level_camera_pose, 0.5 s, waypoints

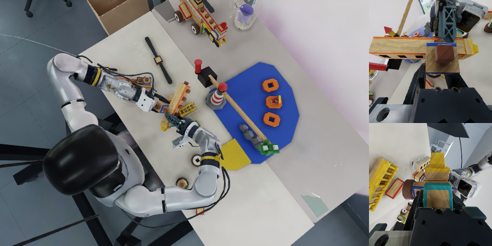R -56 770 175, -78 26 57, -44 -88 -20, 31. L -70 774 204, 86 43 -27, -44 39 -81, 31. Camera 900, 0 98 19, 100 0 0
R486693294422526557456412480031 L482693301586543473456539419031

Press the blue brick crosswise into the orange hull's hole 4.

R486692293422526557456413480000 L481693301587543473456538419000
